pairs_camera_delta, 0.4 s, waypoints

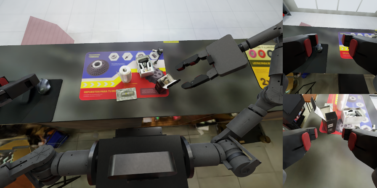R 247 -104 689, -72 36 59, -18 -92 35, 106. L -518 -59 472, -5 -53 85, 100 -3 4, 106. Base. Camera 704, 2 -36 -93

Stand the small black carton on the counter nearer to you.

R: position x=-84 y=+26 z=+39 rotation rx=+0.4 ry=-2.0 rz=-5.6 grip=-1 | L: position x=+0 y=+0 z=+0 rotation rx=+0.0 ry=-0.1 rz=+0.0 | base forward=+0 left=+0 turn_left=-0.1
